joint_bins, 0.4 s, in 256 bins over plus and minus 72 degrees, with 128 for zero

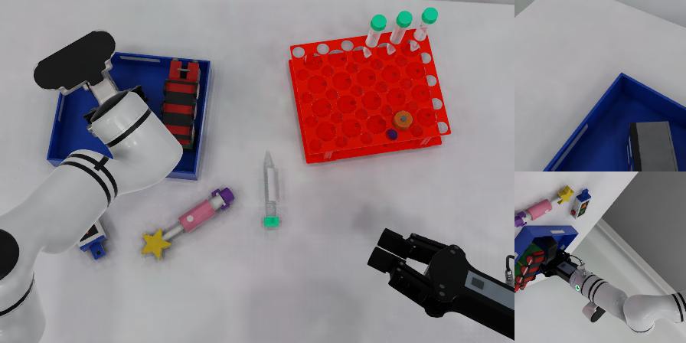R joints 58 60 -47 113 77 88 19, 265 -93 316, 47 88 -10, -61 40 68, 29. L joints -68 -110 -36 -26 -46 50 99, 525 241 30, 42 26 -87, 52 -86 -1, 50. Camera 172 31 932, 27 0 -96, 0 -100 0

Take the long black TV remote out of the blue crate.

128 128 128 128 128 128 128 119 128 128 128 128 128 128 128 0
